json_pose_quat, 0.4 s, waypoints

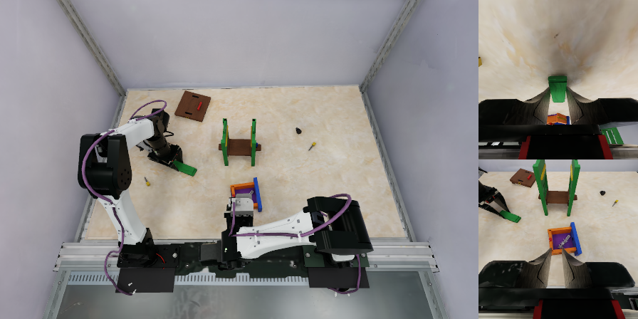R 137 0 116, 96 1 -29, 0 -100 -2, 22. L 339 253 14, 0 0 -100, 92 -40 0, 33. Camera -108 -19 862, 48 3 -88, 0 -100 -3
{"right": {"position": [0.137, 0.000, 0.116], "rotation": [0.010, -0.804, 0.005, -0.594], "gripper": 0.022}, "left": {"position": [0.339, 0.253, 0.014], "rotation": [0.002, -0.837, -0.547, 0.001], "gripper": 0.033}}

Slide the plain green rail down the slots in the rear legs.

{"right": {"rotation": [0.009, -0.804, 0.004, -0.594]}, "left": {"position": [0.340, 0.252, 0.049], "rotation": [0.002, -0.837, -0.547, 0.002], "gripper": 0.022}}
